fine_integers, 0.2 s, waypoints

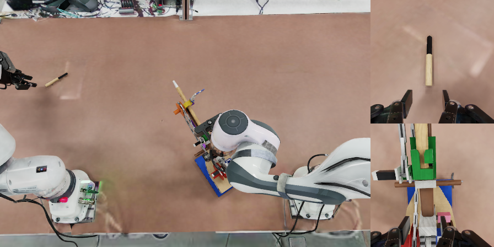R 97 -106 187, -2 -1 -100, 51 -86 0, 47. L 499 788 84, 30 -37 -88, -79 -62 -1, 45. Camera -85 18 1042, 34 0 -94, -1 -100 -1
9654,-10588,18682,30190,8332,-329,4670,49855,78824,8365,25705,-12557,6500,4516

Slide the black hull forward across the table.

9095,-11226,17246,30119,8366,-542,4615,49860,78837,8363,25710,-12555,6515,4467
